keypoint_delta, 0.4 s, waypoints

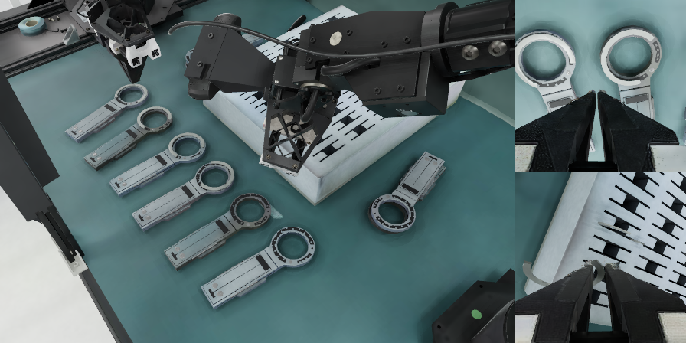R 43 387 402, -4 84 55, 34 -50 79, 6. L -200 430 556, 4 100 -4, 60 -6 -80, 0. Camera 510, -1 77 64, 100 1 0

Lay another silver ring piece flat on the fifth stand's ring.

R397551538608508361601531358 L500500500500500500500500500
